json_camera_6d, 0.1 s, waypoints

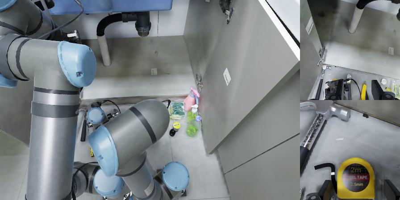R -300 134 1086, -18 19 96, 89 -39 24, 78. L -273 -169 602, 0 3 100, 95 -30 0, 44. Camera 1007, 0 -55 -84
{"right": {"position": [-0.300, 0.134, 1.086], "rotation": [-0.426, -0.900, 0.099, 0.887, -0.393, 0.244], "gripper": 0.078}, "left": {"position": [-0.273, -0.169, 0.602], "rotation": [-0.300, -0.953, 0.031, 0.954, -0.300, 0.005], "gripper": 0.044}}

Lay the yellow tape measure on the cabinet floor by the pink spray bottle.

{"right": {"position": [-0.302, 0.134, 1.091], "rotation": [-0.416, -0.903, 0.104, 0.890, -0.380, 0.251], "gripper": 0.078}, "left": {"position": [-0.273, -0.169, 0.603], "rotation": [-0.311, -0.950, 0.033, 0.950, -0.311, 0.003], "gripper": 0.044}}
